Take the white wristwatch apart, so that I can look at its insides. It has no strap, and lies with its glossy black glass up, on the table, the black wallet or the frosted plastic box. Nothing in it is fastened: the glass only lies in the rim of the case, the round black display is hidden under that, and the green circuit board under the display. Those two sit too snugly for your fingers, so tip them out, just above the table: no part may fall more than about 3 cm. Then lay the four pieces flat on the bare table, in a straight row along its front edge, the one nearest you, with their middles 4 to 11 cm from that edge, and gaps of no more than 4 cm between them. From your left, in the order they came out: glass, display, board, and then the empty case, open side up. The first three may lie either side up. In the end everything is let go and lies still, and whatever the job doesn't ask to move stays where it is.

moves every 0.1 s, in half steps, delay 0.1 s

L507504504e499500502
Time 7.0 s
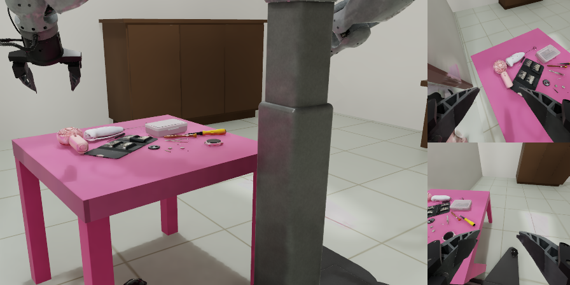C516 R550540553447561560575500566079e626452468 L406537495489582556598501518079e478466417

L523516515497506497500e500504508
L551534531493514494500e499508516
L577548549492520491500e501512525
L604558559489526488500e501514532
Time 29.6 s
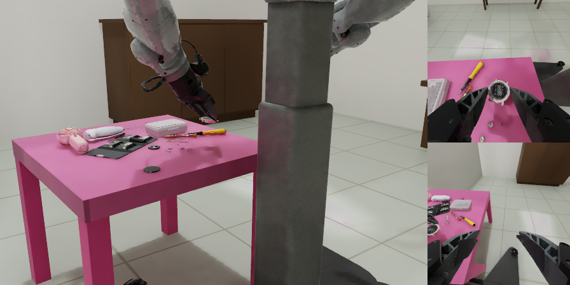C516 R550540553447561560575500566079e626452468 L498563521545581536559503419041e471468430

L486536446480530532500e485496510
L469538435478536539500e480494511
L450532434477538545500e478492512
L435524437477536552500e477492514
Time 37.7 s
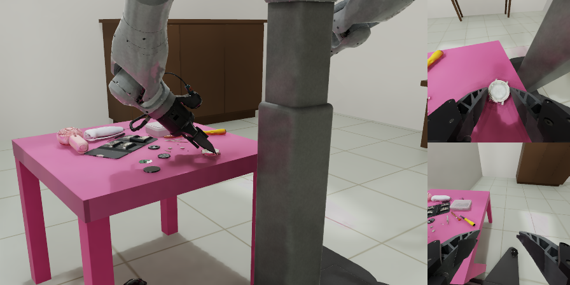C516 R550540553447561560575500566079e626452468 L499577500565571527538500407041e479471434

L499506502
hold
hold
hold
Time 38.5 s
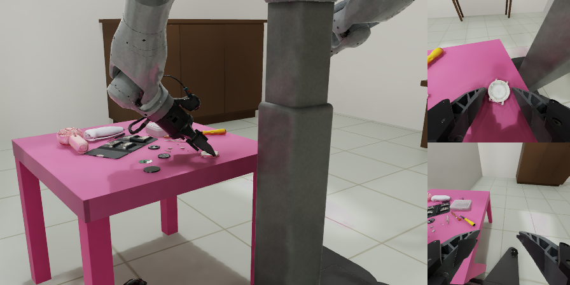C516 R550540553447561560575500566079e626452468 L499578501565571527538500408051e478471435

L500488500
L500476500
L494482498493490510500
L490492497484480520500
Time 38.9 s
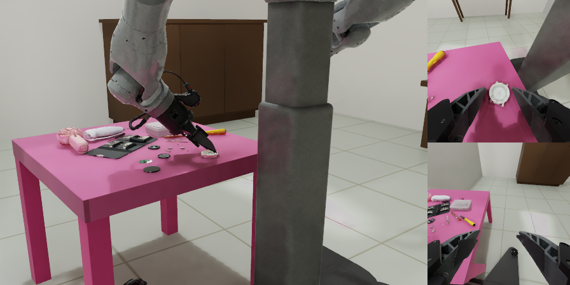C516 R550540553447561560575500566079e626452468 L498575501562574527541498409051e479471431

L495494496481476522500
L494492498482476520500
L493494496481476522500
L492494498481476522500
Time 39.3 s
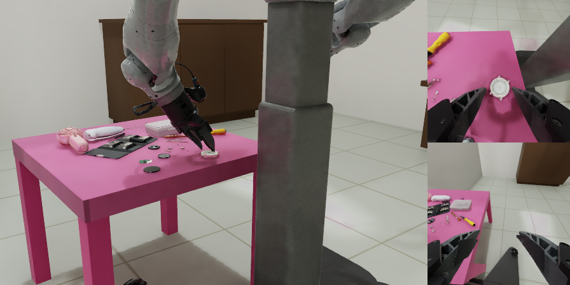C516 R550540553447561560575500566079e626452468 L495575500544587524557493418051e483470424

L498492499484476520500
L496492501483476522500
L501494502490486512500
L508494507
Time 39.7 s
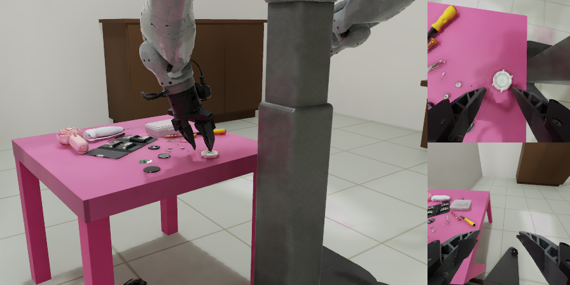C516 R550540553447561560575500566079e626452468 L494574499528594519570493429051e487470421

hold
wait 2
L455506491491490510500e501502504
L356514465472468532500e499506516
L288508441460450545500e495508526
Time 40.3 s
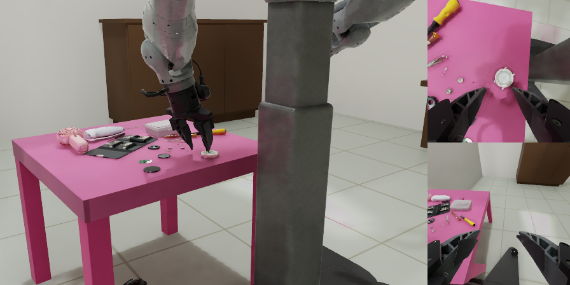C516 R550540553447561560575500566079e626452468 L483576495517598512577494436051e488470422

L324496447469454537500e493506523
L421494477487478515500e499504512
L487498496498494501500
hold
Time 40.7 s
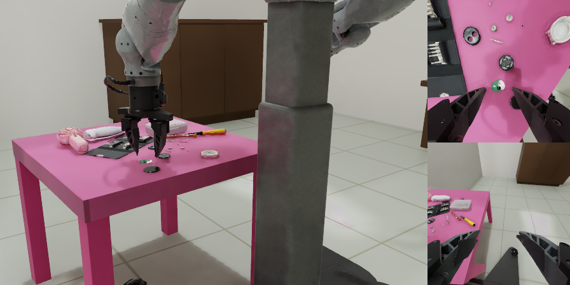C516 R550540553447561560575500566079e626452468 L460575489500600500588500453051e487471425

hold
hold
L500506500500500500492
L498510499500500500492
L498512499500500500495
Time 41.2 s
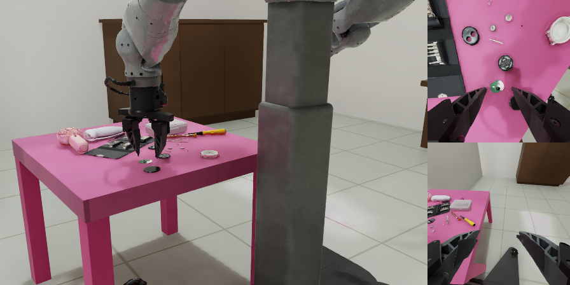C516 R550540553447561560575500566079e626452468 L461576489500600500588500453047e488471426

L496510501
L498510501
L497510503
L497510503
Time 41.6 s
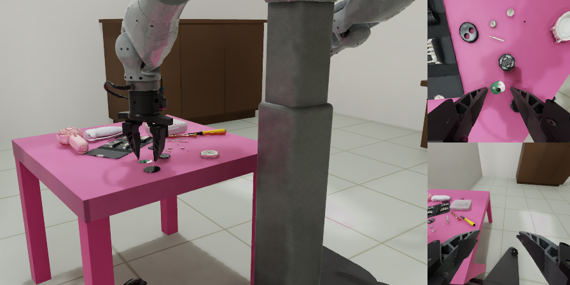C516 R550540553447561560575500566079e626452468 L460578489500600500588500453045e488472427

L499506502
hold
hold
hold
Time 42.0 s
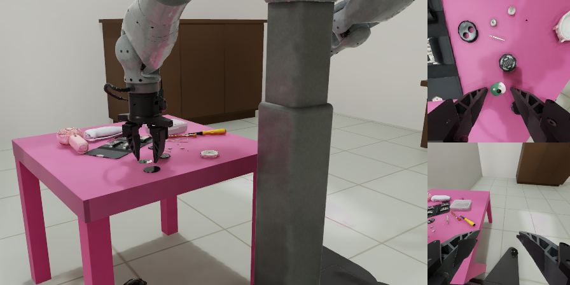C516 R550540553447561560575500566079e626452468 L460579489500600500588500453045e488472428

hold
L499500502500500500476
L500500500500500500476
L500500500500500500486
L500500500500500500491
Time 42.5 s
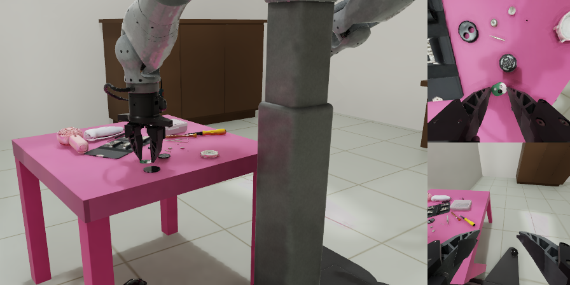C516 R550540553447561560575500566079e626452468 L460579489500600500589500453030e488472427

L500500500500500500491
L500500500500500500491
L500468500
L500436500
L494452500
L496484501
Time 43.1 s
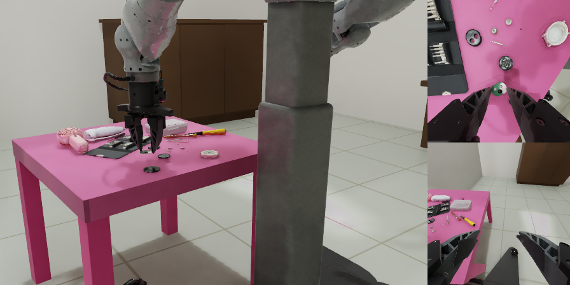C516 R550540553447561560575500566079e626452468 L460572489501600500589499454030e487471425

L497500495
L497500497
L497500497
L497498497
L497500497
hold
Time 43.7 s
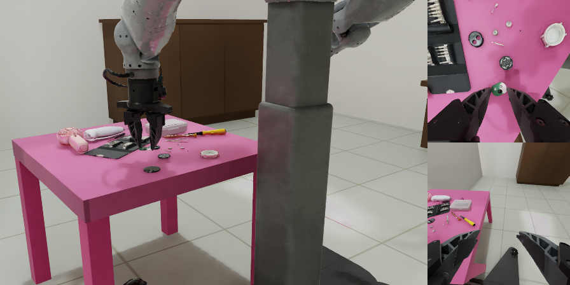C516 R550540553447561560575500566079e626452468 L460571489500600500589500454030e487471424

hold
L554520501498512499490e523504500
L658550508498532501490e565510504
L706554514501538496490e582510505
L633528507500522492490e549504502
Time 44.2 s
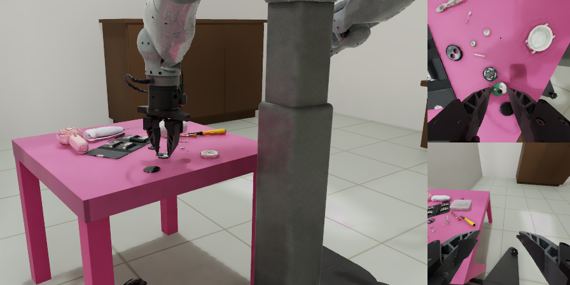C516 R550540553447561560575500566079e626452468 L483578491499600500579500439030e493472424

L529506500
hold
hold
hold
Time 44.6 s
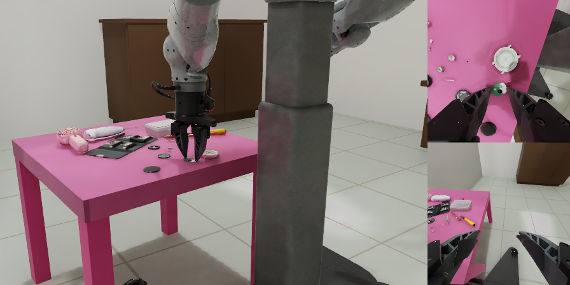C516 R550540553447561560575500566079e626452468 L487579491500600499578499437030e498472424

L501500502502500501516
L502500501500500500516
L502488501500500500512
L502476501
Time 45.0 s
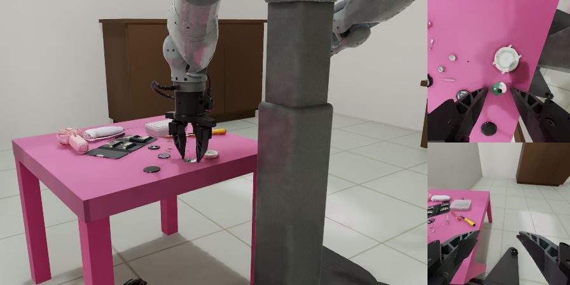C516 R550540553447561560575500566079e626452468 L487578491500600500578500437044e498472424

L500482500
L501494498
hold
hold
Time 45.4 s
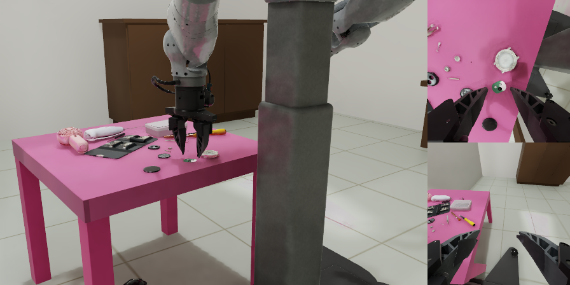C516 R550540553447561560575500566079e626452468 L487576491500600500578500437045e495472424

hold
L482502511500508500500e481502509
L438506536502526499500e441506533
L391502552502540501500e408502551
L392496542499532504500e420498546
L444496521499514504500e462498524
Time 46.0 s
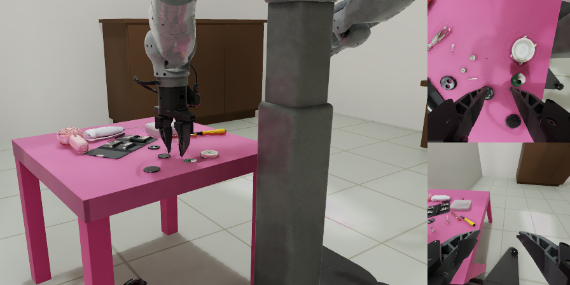C516 R550540553447561560575500566079e626452468 L471576498500600500563500422045e486472429

L488500505
hold
hold
hold
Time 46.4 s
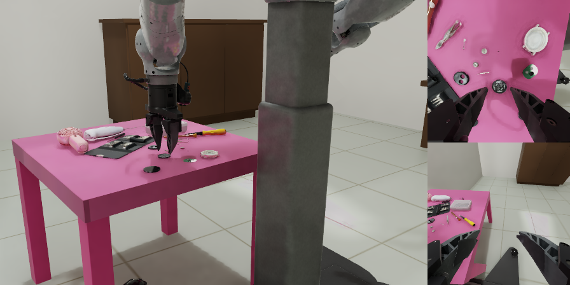C516 R550540553447561560575500566079e626452468 L470576499500600500562500421045e483472431

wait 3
L500506500
L500510500
L502510501
L505510504
L503510503
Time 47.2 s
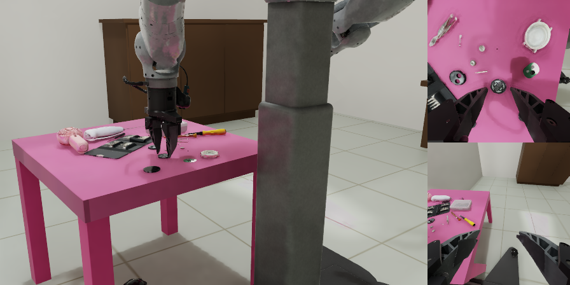C516 R550540553447561560575500566079e626452468 L469578498499600500562500421045e483472431

L503506503
L503502505
L505500506
L505500506
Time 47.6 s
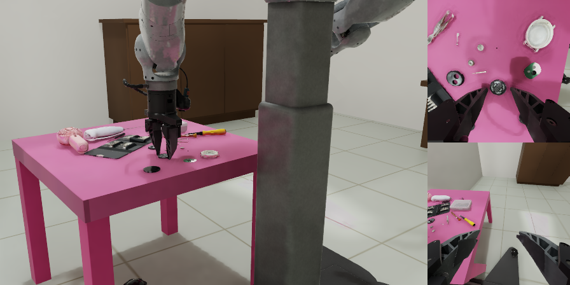C516 R550540553447561560575500566079e626452468 L469579498500600500562500421045e483472432

L505500506
L503500505
hold
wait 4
L500500500500500500482
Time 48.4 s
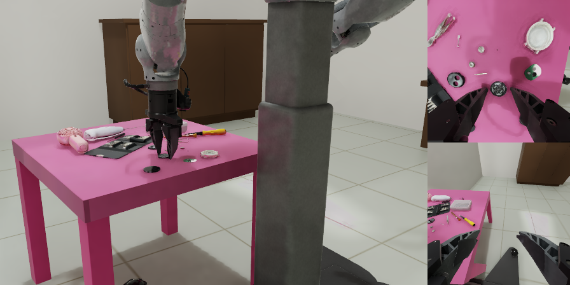C516 R550540553447561560575500566079e626452468 L470579498500600500562500421045e483472432

L500500500500500500482
L500500500500500500489
hold
hold
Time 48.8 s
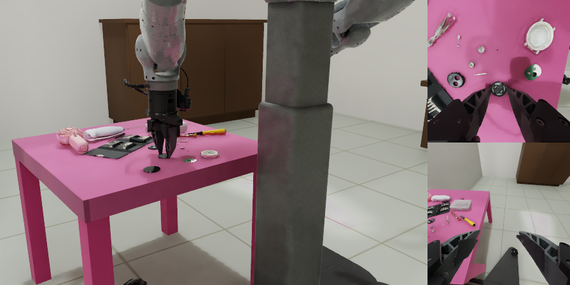C516 R550540553447561560575500566079e626452468 L470579498500600500562500421030e483472432

hold
L500484500
L500468500
L498474499
L497492497
L497500495
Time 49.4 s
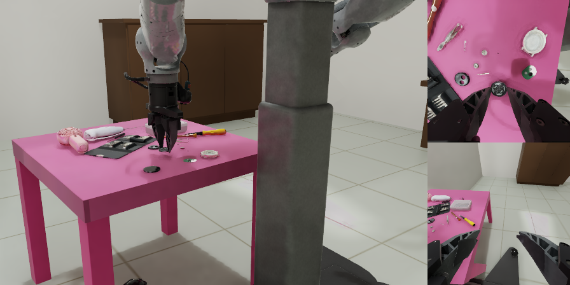C516 R550540553447561560575500566079e626452468 L470575499500600500561500421030e483472430

L497500495
L497500495
L497500495
L497500497
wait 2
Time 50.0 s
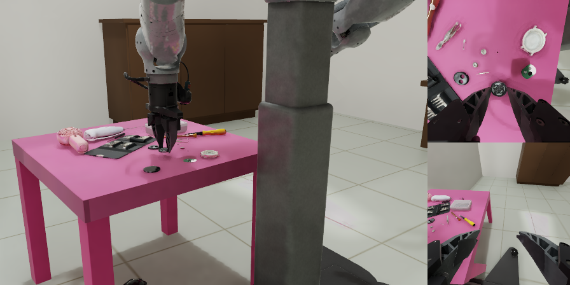C516 R550540553447561560575500566079e626452468 L470575499500600500561500421030e483471428

L511510468500498500500e501494473
L537524407500496500500e502478428
L551528381e501472417
L538516426e503482453
L513502483
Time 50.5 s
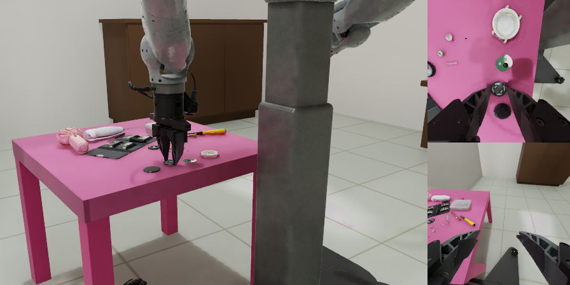C516 R550540553447561560575500566079e626452468 L476579482500600499563500422030e483468419

L501498502
hold
hold
L499500502500500500530
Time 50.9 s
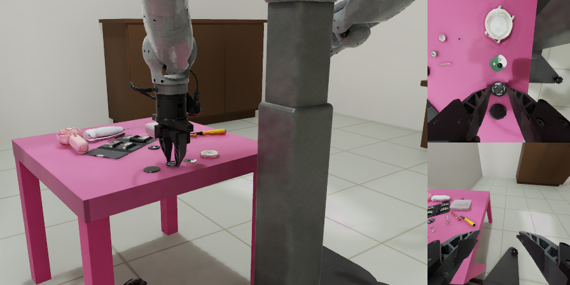C516 R550540553447561560575500566079e626452468 L476579482500600500563500422030e483467418

L499500502500500500530
L500460500500500500520
L500420500
L501396504
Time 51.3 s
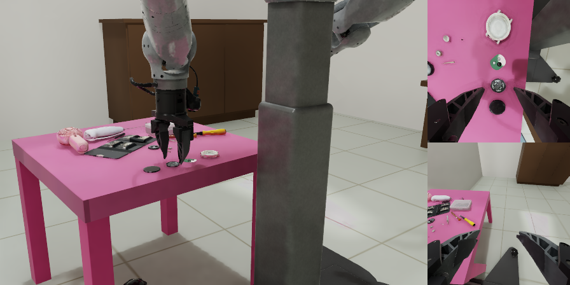C516 R550540553447561560575500566079e626452468 L476574482500600499563499422059e481466416

L503390505
L503434505
L501478504
hold
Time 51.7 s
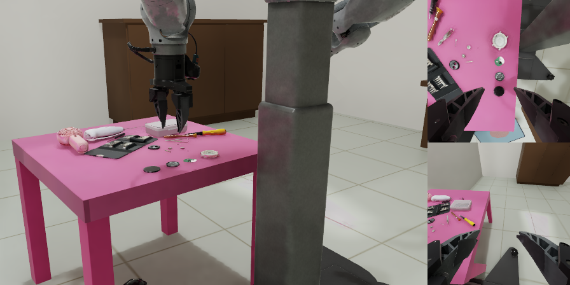C516 R550540553447561560575500566079e626452468 L476558483500600500563500422059e477461410

hold
hold
hold
hold
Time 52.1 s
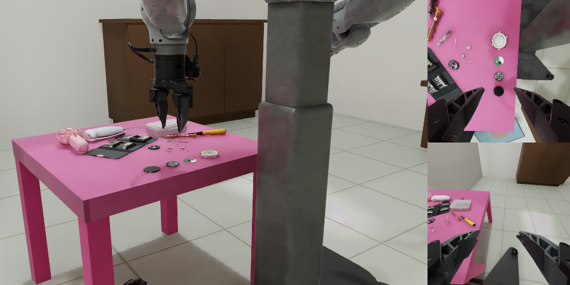C516 R550540553447561560575500566079e626452468 L476558483500600500563500422059e477461410

hold
hold
hold
hold
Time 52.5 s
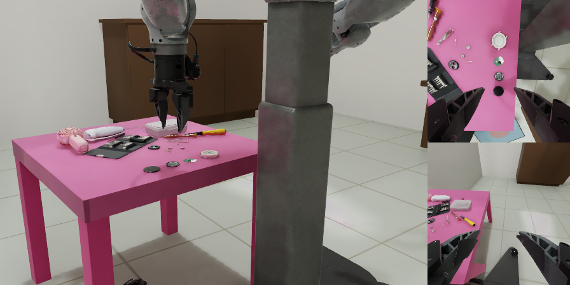C516 R550540553447561560575500566079e626452468 L476558483500600500563500422059e477461410

hold
hold
hold
hold
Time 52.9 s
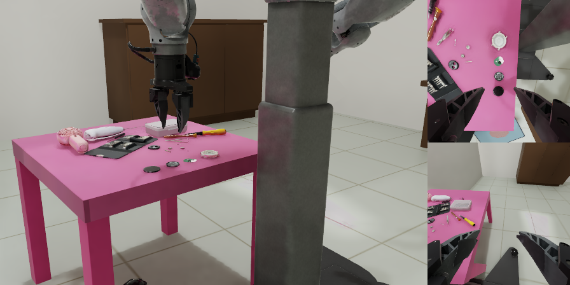C516 R550540553447561560575500566079e626452468 L476558482500600500563500422059e477461410

done
